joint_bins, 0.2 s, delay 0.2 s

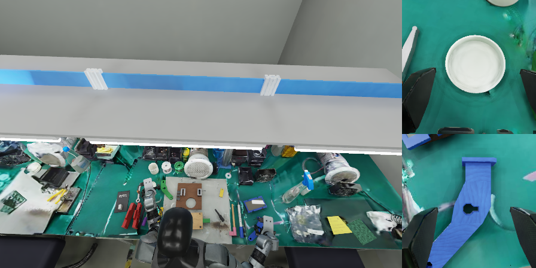R joints 5 -43 -45 -2 1 62 59, 163 -422 48, 52 -8 -85, -15 -99 0, 66. L joints -42 6 30 -5 10 72 -3, 356 271 25, 66 26 -71, 37 -93 1, 82. Camera -48 -66 1090, 64 3 -76, 7 -100 2

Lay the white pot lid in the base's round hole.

128 128 128 128 128 128 128 204 127 129 129 133 128 124 128 255
